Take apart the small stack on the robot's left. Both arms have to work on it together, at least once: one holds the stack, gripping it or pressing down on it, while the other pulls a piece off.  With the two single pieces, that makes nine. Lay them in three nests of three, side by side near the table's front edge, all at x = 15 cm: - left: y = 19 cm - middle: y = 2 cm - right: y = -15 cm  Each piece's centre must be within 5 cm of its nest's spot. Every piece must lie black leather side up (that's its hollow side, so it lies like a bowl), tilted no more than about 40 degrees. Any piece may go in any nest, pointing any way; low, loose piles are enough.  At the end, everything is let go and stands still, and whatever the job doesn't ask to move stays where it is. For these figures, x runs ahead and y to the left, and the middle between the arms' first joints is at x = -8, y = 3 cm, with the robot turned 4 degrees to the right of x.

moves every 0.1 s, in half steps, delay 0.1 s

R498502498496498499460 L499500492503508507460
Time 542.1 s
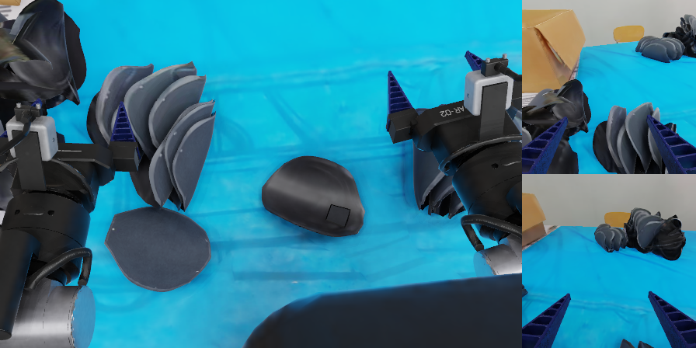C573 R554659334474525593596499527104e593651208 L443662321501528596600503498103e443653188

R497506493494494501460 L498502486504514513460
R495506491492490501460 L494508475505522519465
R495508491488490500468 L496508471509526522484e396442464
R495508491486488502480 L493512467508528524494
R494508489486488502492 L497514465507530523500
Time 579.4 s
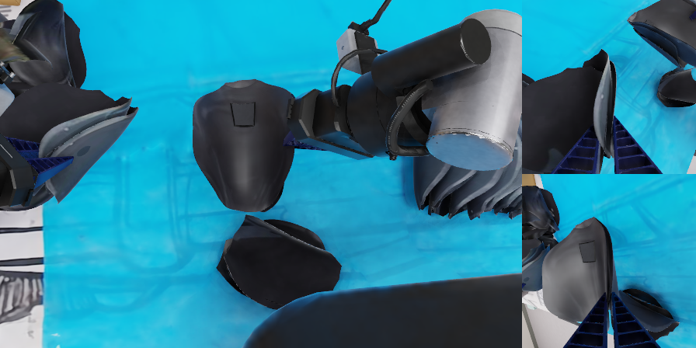C573 R512665307448583518584554496008e605621270 L440665300558571539567485427016e392575221

R565500484500486502493e549498457 L500514437519526509490
R564502480499486504493 L504514438519528509490
R564506480501488504493 L506516438519528509490
R562510477500488502493 L508520438519528509490
R561512475500488502493 L510526439519526509490
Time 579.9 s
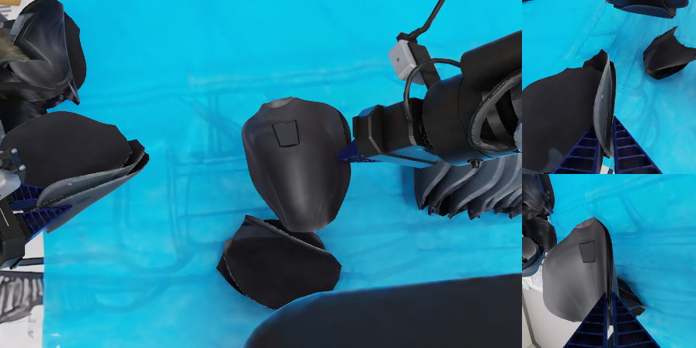C573 R528666302444582511583555507008e617618259 L441668286563569537545507411016e392572214

R560514477500490502493 L513526441517526509490
R561518473500490502493 L517530440517528509490
R557520470500490502493 L519530442519528507490
R558524468498492502493 L519534442517526507490
R556524468498492502493 L521534445517526509490
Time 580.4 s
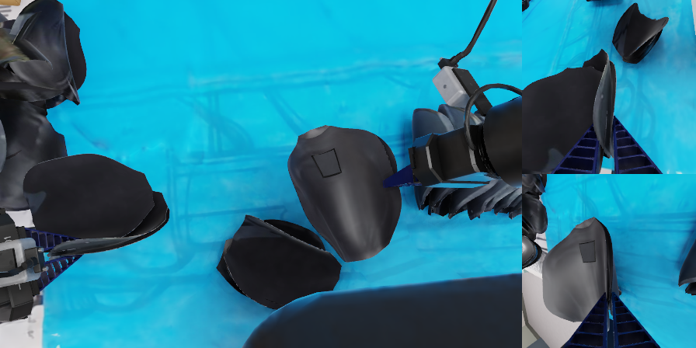C573 R543671294442581505580557517008e626615247 L445674272566567534520528406016e392572211

R557526470500492502493 L525534443517528509490
R555526470500492502493 L525534443517528509490
R553534472498492502493 L525536443519528507490
R549538473498492502493 L525536443519528507490
R540548476 L524546449513522506490
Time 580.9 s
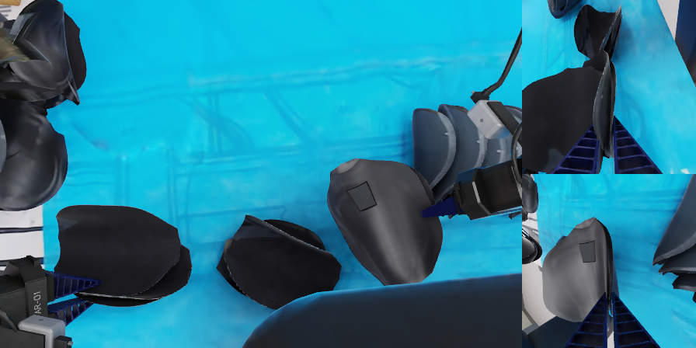C573 R555678287440580499577559524008e631613237 L451683260569567529491547412015e391576212

R531554481500498500493 L525552459509518505490
R518556487 L521554471506512503490
R510556489 L517552482504508503490
R505548493e488532488 L512544490504506503490
R505540495 L510538489
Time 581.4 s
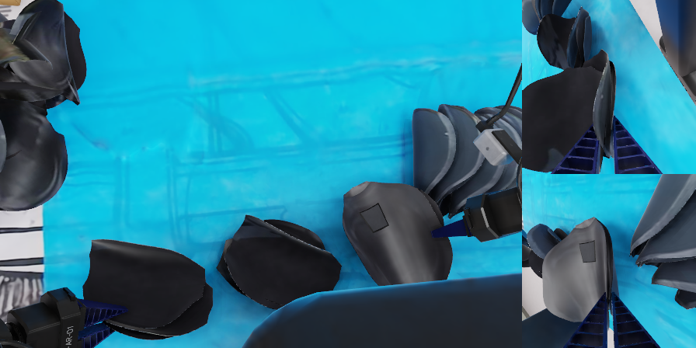C573 R560691283440580499577558526008e630617232 L456695254570567526480553418015e390585215

R503522496498502500525 L503522492500500500525
R502506498498502500525 L501506494498500500525
R512486500500500500527 L485486492500500500525
R524470500500500500511 L472474486500500500509
R534456501500500500505 L461464480
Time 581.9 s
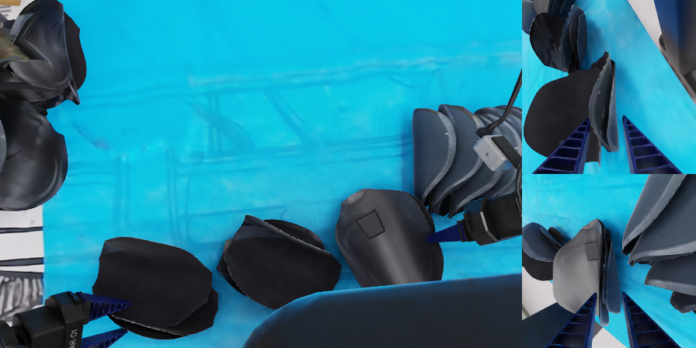C573 R563690283440580499577559525039e630617231 L454694253570567526480554418044e390584214

R536450502 L458456481
R534446505 L458450485
R532444505 L461448488
R527444506 L465448491
R525446506 L467450491
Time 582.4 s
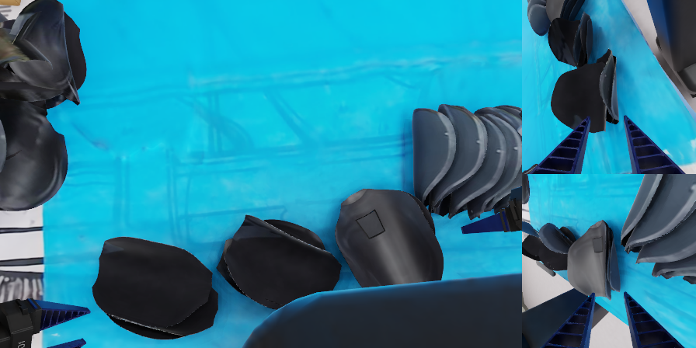C573 R571676284440580499577559524040e634609229 L444682250570567526480553418045e391572209

R516470504 L481470495
R508492501 L494492497
hold
hold
hold
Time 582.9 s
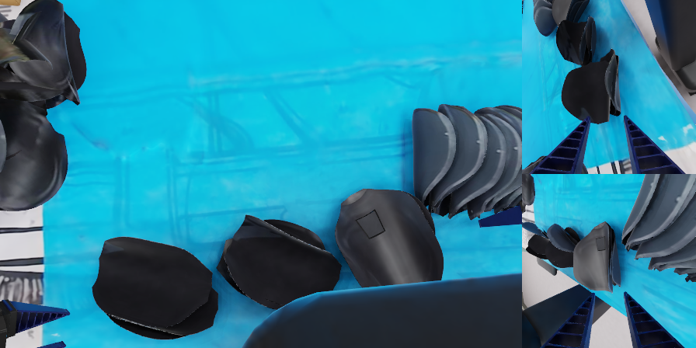C573 R572672285440580499577559525040e635605229 L441678250570567526480553418045e393568207

hold
hold
hold
hold
hold
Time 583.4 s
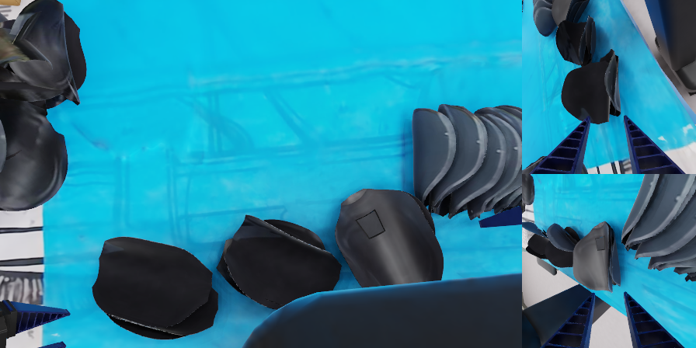C573 R572672285440580499577559525040e635605229 L441678250570567526480553418045e393568207

hold
hold
hold
hold
hold
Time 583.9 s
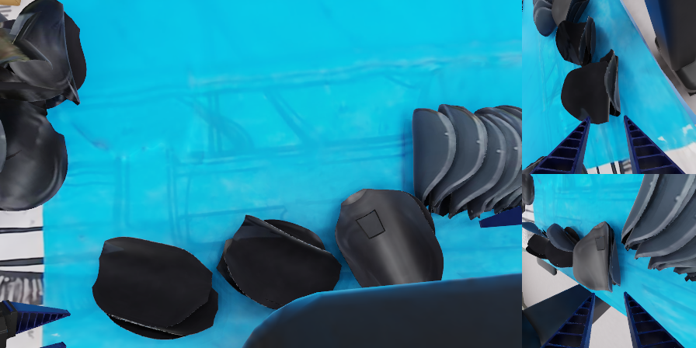C573 R573672285440580499577559525040e635605229 L441678250570567526480553418045e393568207

done
